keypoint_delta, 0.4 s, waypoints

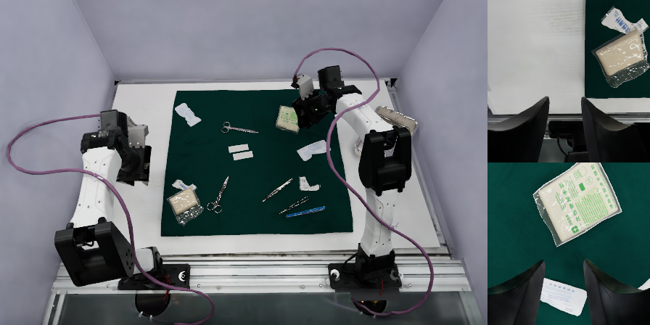R 207 877 669, -42 80 43, 72 1 69, 45. L -306 811 401, 0 96 28, 100 0 1, 38. Camera 963, 0 87 49, 100 0 0

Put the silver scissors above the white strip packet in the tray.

R356519534458470442415469482 L500500500505500500496500500
